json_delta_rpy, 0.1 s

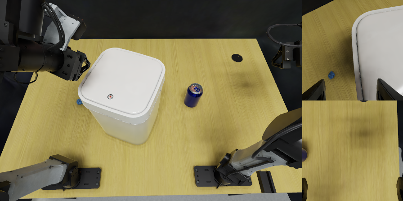R 275 -431 316, 49 1 -87, 0 -100 -1, 98. L 245 183 358, 62 -21 -75, -43 -90 -11, 57. Camera -87 -1 716, 50 -2 -86, -2 -100 1

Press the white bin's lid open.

{"left": {"position": {"x": -9.6, "y": -10.6, "z": -0.9}, "rotation": {"roll": -0.6, "pitch": 0.5, "yaw": -2.2}, "grip": 0.49}}
